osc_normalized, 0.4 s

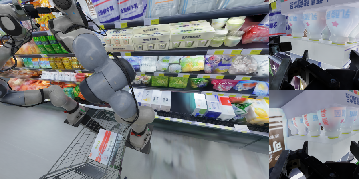R 416 159 338, 67 71 -21, -71 69 10, 88. L 411 274 347, 79 -57 -21, 56 82 -11, 88. Camera -230 -561 442, 55 34 -76, 33 -93 -18

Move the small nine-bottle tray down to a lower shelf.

[-0.107, 0.091, -0.028, -0.003, 0.016, 0.006, -1.00, -0.059, -0.099, -0.022, 0.005, 0.020, -0.117, -1.00]
